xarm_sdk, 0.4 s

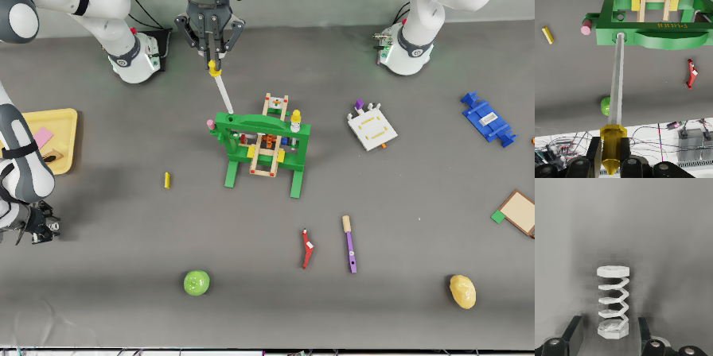R 635 -715 18, 0 -1 -100, -98 -19 0, 45. L 397 -92 524, 49 -8 -87, 14 99 -1, 16. Camera 827 39 1061, -32 -4 -95, 0 100 -4
right.set_servo_cartesian([635.2, -715.0, 17.6, 180.0, -0.8, -78.8])
right.set_gripper_position(452)
left.set_servo_cartesian([396.9, -91.8, 524.2, -179.1, 30.0, 172.2])
left.set_gripper_position(163)

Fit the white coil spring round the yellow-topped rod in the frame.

right.set_servo_cartesian([632.6, -717.0, 15.6, 180.3, -0.8, -78.7])
right.set_gripper_position(456)
left.set_servo_cartesian([397.8, -91.1, 524.4, -179.0, 30.0, 172.4])
left.set_gripper_position(0)
